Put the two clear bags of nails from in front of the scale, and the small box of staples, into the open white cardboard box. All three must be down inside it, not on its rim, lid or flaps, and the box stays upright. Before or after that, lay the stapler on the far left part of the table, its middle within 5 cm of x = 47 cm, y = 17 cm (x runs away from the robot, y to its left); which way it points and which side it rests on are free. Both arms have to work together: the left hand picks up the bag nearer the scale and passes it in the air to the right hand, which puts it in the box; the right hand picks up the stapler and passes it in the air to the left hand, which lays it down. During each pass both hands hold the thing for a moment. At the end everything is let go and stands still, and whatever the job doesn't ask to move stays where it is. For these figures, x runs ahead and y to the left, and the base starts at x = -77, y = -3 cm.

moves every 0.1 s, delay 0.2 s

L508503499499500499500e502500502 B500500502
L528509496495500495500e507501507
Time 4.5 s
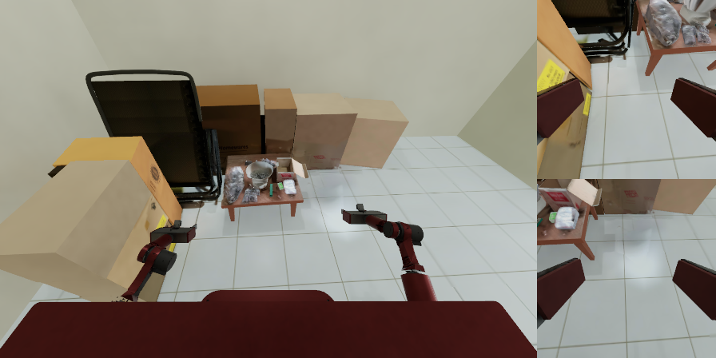C545 R609696385500568574600499500092e614658253 L400706369501567574600499500092e394661236 E500545

L554517492490501492500e513501514
L577519486486502490500e519501521
L593518479483502491500e523500526
L602513471481502493500e528498530
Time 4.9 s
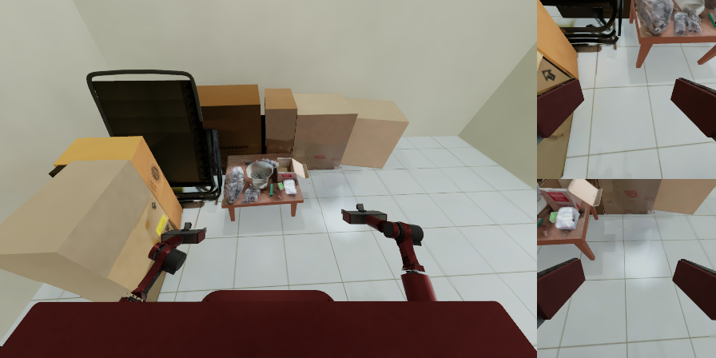C545 R609696385500568574600499500092e614658253 L416712365507575566600491499092e398661239 E500545

L602505462481503496500e531496532
L594496457482503500500e532494532
L579490455485502504500e533491532
L566483457489502507500e532490529
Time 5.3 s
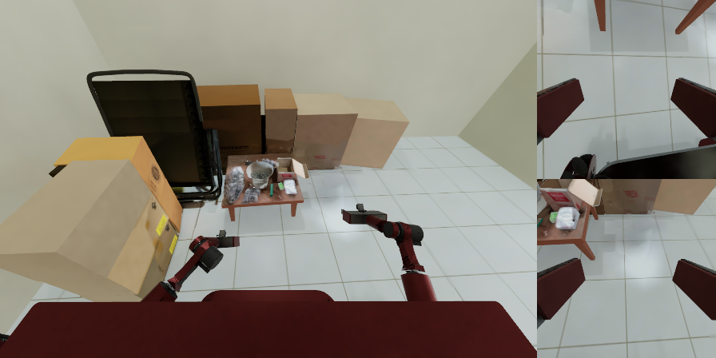C545 R609696385500568574600499500092e614658253 L459717351516589542599483500092e409660252 E500545

L550480461492501510500e532488527
L535478469496499511500e528488524
L523479476499499511500e524489519
L515483484501499508500e518491513
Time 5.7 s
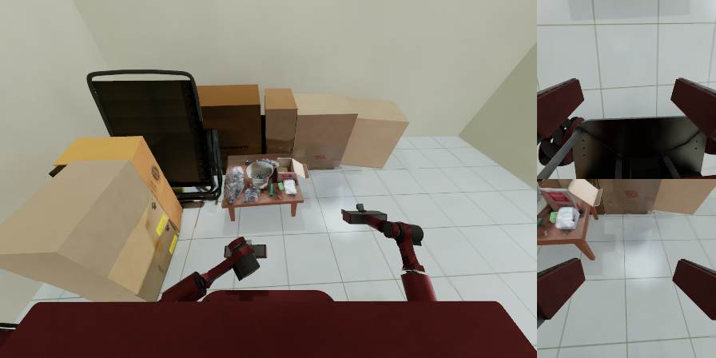C545 R609696385500568574600499500092e614658253 L486709331502596527600497502092e422656265 E500545

L508489491501499504500e510495507
L503495497e504498503
hold
hold
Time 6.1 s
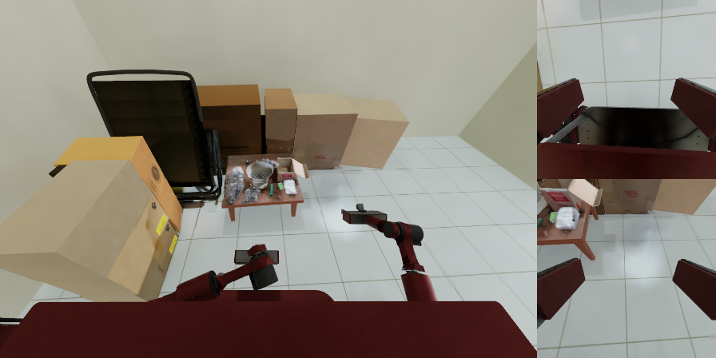C545 R609696385500568574600499500092e614658253 L490705327494596528600505502092e428653269 E500545

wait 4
R490505497498499500500e495501501
R464517487492497501500e482502502
R433528474485494502500e467502504
R410530461481492501500e454502505
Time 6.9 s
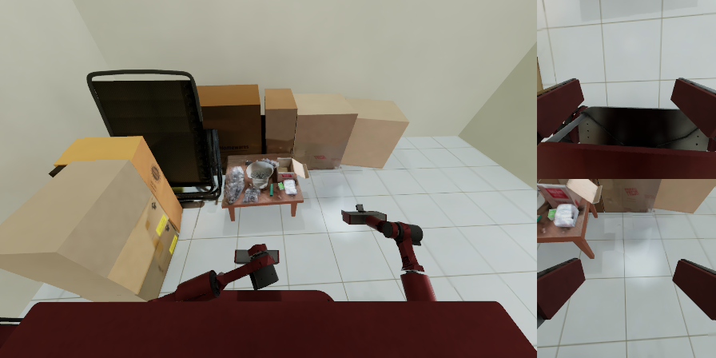C545 R606698384500570571600498501092e611658253 L490705327494596528600506502092e428653269 E500545

R399524451479492500500e446499504
R399515444479492499500e442496504
R408503444481493497500e444493502
R424495448483494496500e450491502
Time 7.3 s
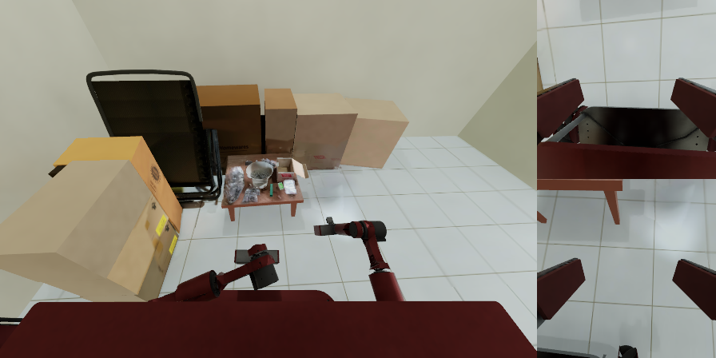C545 R568710365493588547599502512092e592658255 L490705327494596528600506502092e428653269 E500545

R445490460488495497500e461491500
R468491475493497498500e477494499
R488496491e492498499
R498500499
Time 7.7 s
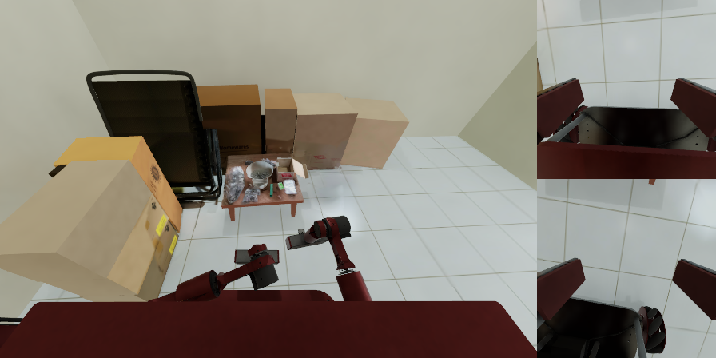C545 R537708344494597525598501521092e573655255 L490705327494596528600505502092e428653269 E500545

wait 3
B505500500
B510501500
B515501501
B518502501
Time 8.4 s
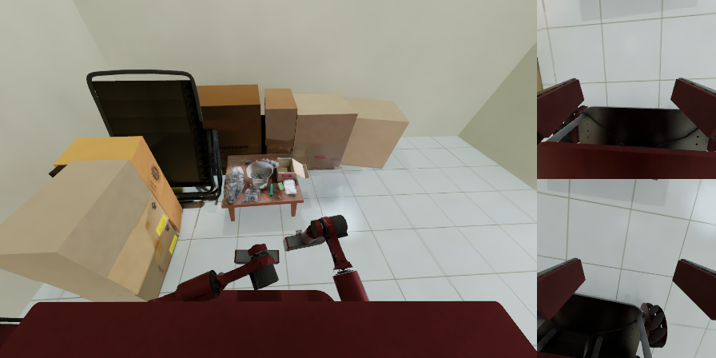C545 R537708344494597525598501521092e572654256 L490705327494596528600505502092e428653270 E500545

B519502500
B520503500
B520503500
B520503500
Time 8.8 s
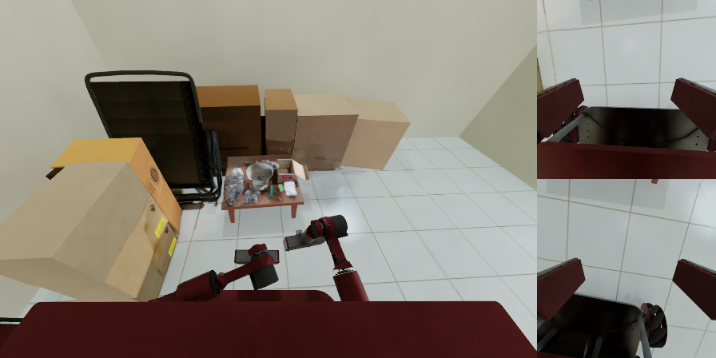C545 R534704345494597525598501520092e568651257 L487701328494596528600505501092e424650272 E500545

B520503501
B519503501
B519503500
B519502500
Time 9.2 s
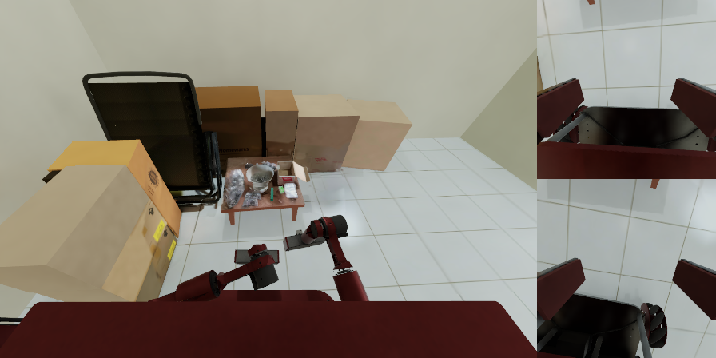C545 R533708346494597525598501521092e568655258 L486705328494596528600505503092e424653271 E500545

B519502500
B519502500
B519503501
B519503501
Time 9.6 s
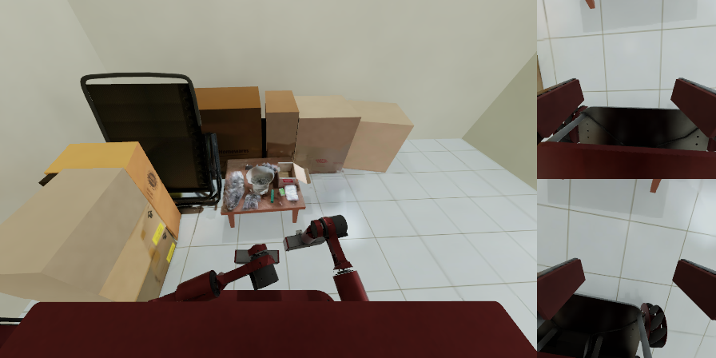C545 R537707346494597525598501521092e572654258 L490704329494596528600505502092e428652271 E500545

B520503501
B520503500
B520503500
B519503501
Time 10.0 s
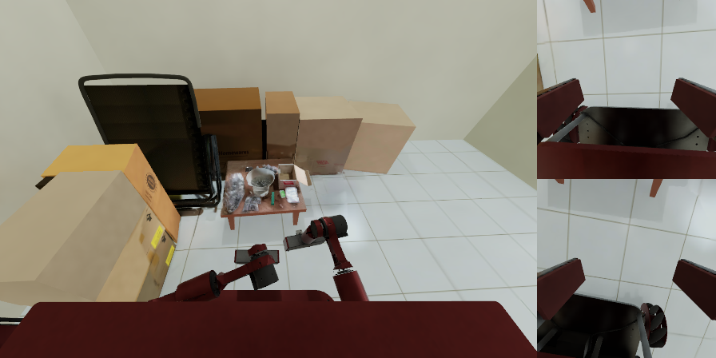C546 R531707344495597525598501519092e564654255 L484704328495596528600505500092e421652272 E500545

B519503500
B519503500
B519503501
B520502501
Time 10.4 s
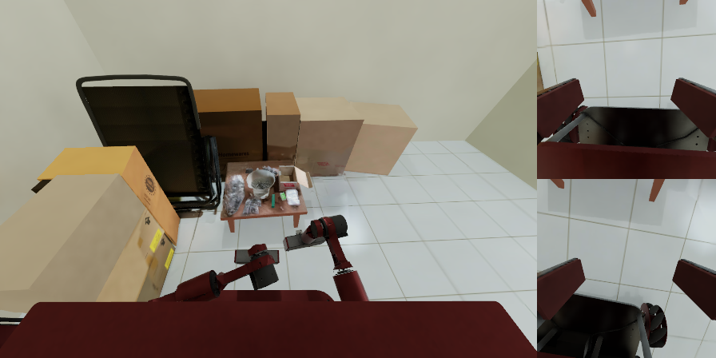C545 R533704346494597525598501520092e567651258 L486701329494596528600505502092e424649272 E500545

B520502500
B520502500
B519503500
B519503501
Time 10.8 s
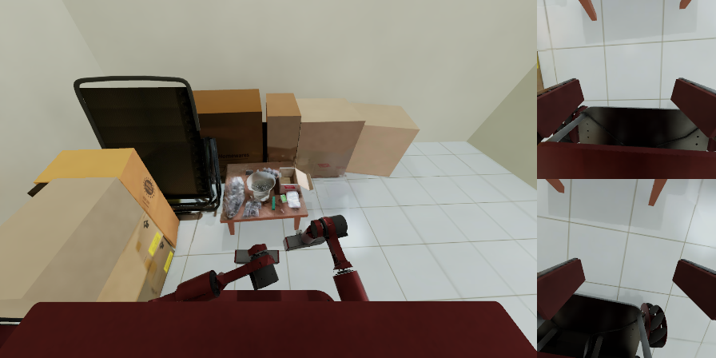C545 R541706344494597525598501520092e576653255 L494703327494596528600505502092e432652270 E500545

B519503501
B519503500
B519503500
B519503500
